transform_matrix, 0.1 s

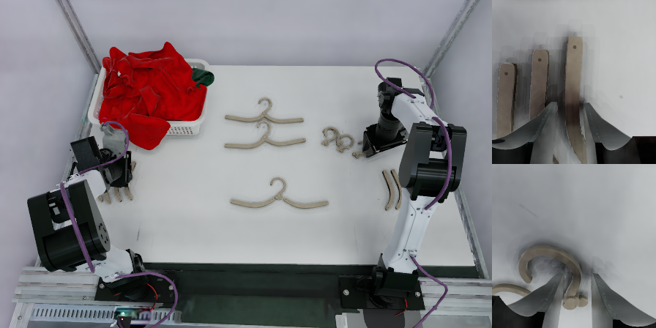R 412 -335 16, 4 -16 -99, -97 -24 0, 24. L 316 395 20, 66 -8 -75, -12 -99 0, 25. Camera -156 15 947, 48 2 -87, 3 -100 -1
right matrix: 0.240 -0.970 0.036 0.412 -0.956 -0.243 -0.163 -0.335 0.167 0.005 -0.986 0.016; gripper: 0.024
left matrix: 0.740 -0.119 0.662 0.316 -0.091 -0.993 -0.076 0.395 0.667 -0.004 -0.745 0.020; gripper: 0.025

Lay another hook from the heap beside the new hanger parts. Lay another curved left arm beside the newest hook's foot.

right matrix: 0.242 -0.970 0.036 0.412 -0.956 -0.245 -0.163 -0.336 0.166 0.005 -0.986 0.016; gripper: 0.000
left gripper: 0.000
